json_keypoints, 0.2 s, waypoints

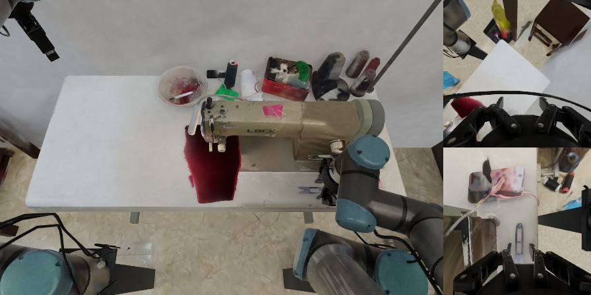R 250 -311 28, 3 0 -100, -100 3 -3, 46. L 520 429 333, 0 0 -100, 77 64 0, 87. Camera 2 5 853, 43 -1 -90, 0 -100 1
{"right": {"points": [245.9, -311.3, 147.8, 282.6, -312.3, 28.9, 216.7, -310.2, 26.8]}, "left": {"points": [520.1, 429.1, 452.6, 561.2, 463.2, 332.5, 478.4, 395.1, 332.7]}}

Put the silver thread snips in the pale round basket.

{"right": {"points": [247.6, -311.7, 144.8, 284.1, -312.9, 25.9, 219.0, -310.6, 23.8]}, "left": {"points": [520.2, 429.1, 452.7, 561.4, 463.4, 332.7, 478.3, 395.0, 332.8]}}
